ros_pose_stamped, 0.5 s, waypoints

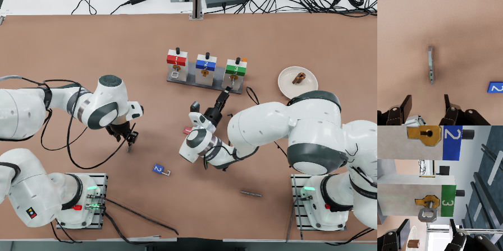R 420 -128 133, 85 -53 -1, 1 0 100, 62. L 203 328 96, -30 11 -95, -36 -93 1, 52. Camera -43 32 1043, 32 2 -95, 0 -100 -2
right_pose: {position: {x: 0.4198, y: -0.1284, z: 0.1334}, orientation: {x: 0.619, y: 0.347, z: 0.341, w: 0.617}}
right_gripper: {position: 0.0618}
left_pose: {position: {x: 0.2028, y: 0.3285, z: 0.0958}, orientation: {x: -0.970, y: 0.182, z: 0.161, w: 0.024}}
left_gripper: {position: 0.0524}

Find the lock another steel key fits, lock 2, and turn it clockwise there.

right_pose: {position: {x: 0.4422, y: -0.1408, z: 0.1243}, orientation: {x: 0.612, y: 0.326, z: 0.355, w: 0.627}}
right_gripper: {position: 0.0723}
left_pose: {position: {x: 0.2027, y: 0.3290, z: 0.0961}, orientation: {x: -0.970, y: 0.181, z: 0.161, w: 0.023}}
left_gripper: {position: 0.0522}
